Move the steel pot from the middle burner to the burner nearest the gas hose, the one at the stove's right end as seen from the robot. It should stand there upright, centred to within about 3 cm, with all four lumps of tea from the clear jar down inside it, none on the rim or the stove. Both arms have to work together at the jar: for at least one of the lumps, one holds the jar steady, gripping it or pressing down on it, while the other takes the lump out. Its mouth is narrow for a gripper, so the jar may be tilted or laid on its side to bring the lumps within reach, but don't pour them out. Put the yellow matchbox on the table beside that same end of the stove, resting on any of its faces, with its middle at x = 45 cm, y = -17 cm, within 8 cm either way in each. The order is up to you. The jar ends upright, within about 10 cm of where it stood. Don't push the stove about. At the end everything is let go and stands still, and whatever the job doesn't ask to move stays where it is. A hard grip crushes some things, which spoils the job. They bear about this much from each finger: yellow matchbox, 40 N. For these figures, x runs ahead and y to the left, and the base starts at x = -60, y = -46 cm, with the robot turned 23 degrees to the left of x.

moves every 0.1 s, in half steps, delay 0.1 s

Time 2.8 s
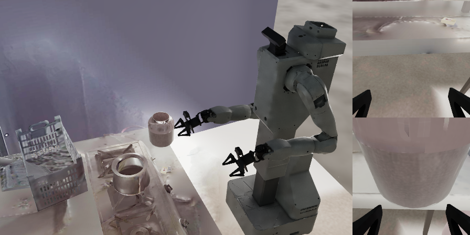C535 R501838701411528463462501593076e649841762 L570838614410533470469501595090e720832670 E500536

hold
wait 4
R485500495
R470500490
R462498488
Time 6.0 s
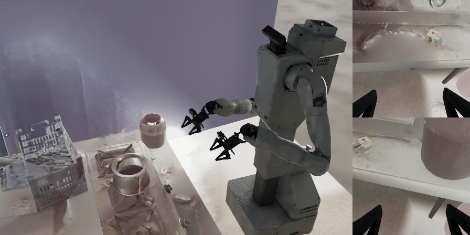C535 R517830692425545451444497583076e646837772 L551813618420556480473495596077e691830620 E500536

R542478493506490494500 L459444470495508463500e407350335
R532480494504494495500 L468458469495504471500e434376392
R520488496 L478470472493496477500e459404446
R534484492504494493500e512430527 L471456478497502489495
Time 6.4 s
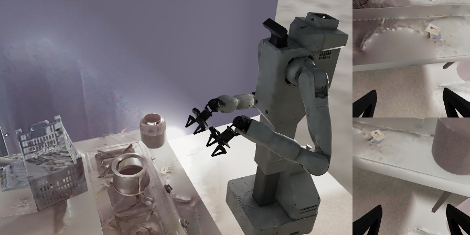C535 R523828690430550449439497580076e649827776 L545807616430570483475499597077e680812600 E500536

R530486493504494495500e510430528 L482464496501500492500
R518486497 L490472505501498492500
R531482495504492495500 L478454491500500494500
R531486495504494493500 L483466501502498488500
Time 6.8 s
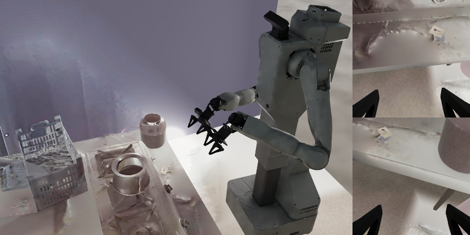C535 R527827689433552448437497578076e651816780 L542803615435574482475501597072e676800597 E500536

R547478490507490492500 L472452497502504492500
R534482492504494495500 L480452485497498495500
R520488496 L487466496499496491500
R533486496504492493500 L480458491501500492500
